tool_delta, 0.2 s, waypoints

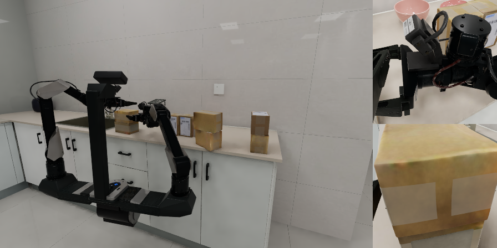R -378 235 1310, -76 -9 64, 64 3 77, 106. L -348 129 1169, 78 9 62, 62 -2 -78, 105. Camera 371, 0 22 97, 100 0 0

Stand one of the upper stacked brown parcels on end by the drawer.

R496505502505499500501 L500500500500500500501
